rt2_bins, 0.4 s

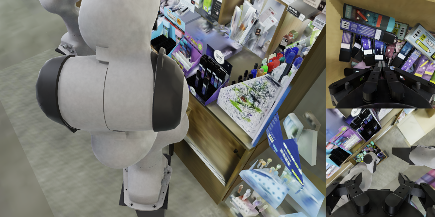R 184 -102 429, -1 -3 -100, -54 -84 3, 85. L 205 -21 -219, -4 -1 -100, -33 94 1, 1. Camera -125 -739 925, 27 52 -81, 88 -47 0

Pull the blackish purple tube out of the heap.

0 128 128 128 128 128 128 0 136 133 130 128 128 128 255
